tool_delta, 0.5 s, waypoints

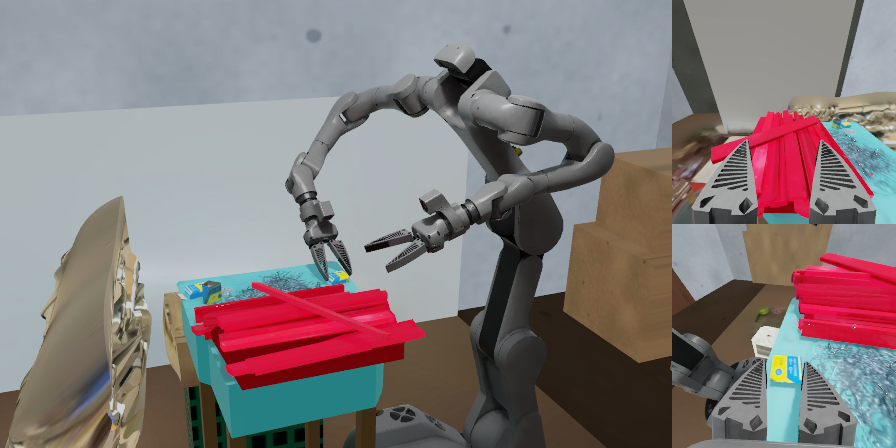R 5 840 1877, 36 67 -65, -87 0 -48, 67. L 104 656 1560, -89 33 -32, -34 1 94, 119. Camera 865, 0 34 94, 100 0 0

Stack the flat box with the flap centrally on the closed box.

R521545450488496515502 L500500500500500500499
